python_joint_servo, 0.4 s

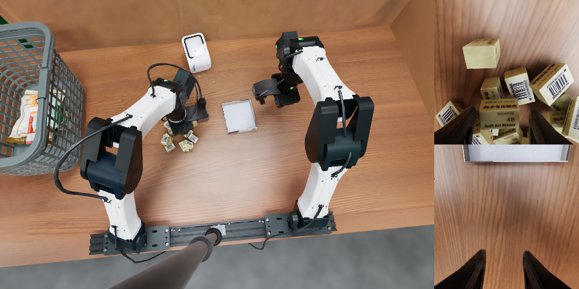R joints 1 119 99 -73 0 -92, 392 -244 101, -1 -1 -100, 100 6 -1, 31. L joints -23 119 85 -56 -2 48, 356 94 43, 2 1 -100, -95 -30 -2, 44. Camera 20 -10 824, 32 -2 -95, -9 -100 -1
right.servo_j([0.024, 2.077, 1.722, -1.268, -0.002, -1.610])
right.gripper.move(0.031)
left.servo_j([-0.409, 2.082, 1.480, -0.969, -0.031, 0.833])
left.gripper.move(0.044)

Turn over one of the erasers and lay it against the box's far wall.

left.servo_j([-0.404, 2.090, 1.481, -0.971, -0.029, 0.829])
